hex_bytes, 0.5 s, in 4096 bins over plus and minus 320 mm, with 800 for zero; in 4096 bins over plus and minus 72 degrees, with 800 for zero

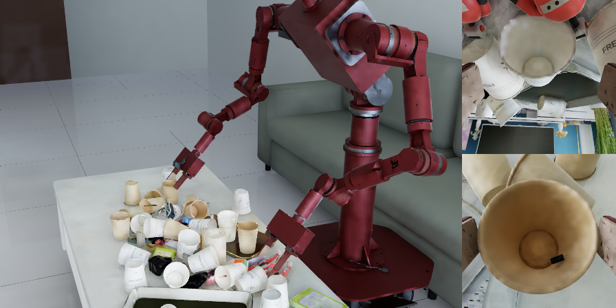R -233 868 2044, -61 74 -29, -42 0 91, 74. L 118 862 1434, -58 76 -30, 50 4 -87, 74. Camera 955, 0 34 94, 100 0 0

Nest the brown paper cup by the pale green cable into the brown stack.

7FB7FB83580A7EF7F913D800800800800800800000
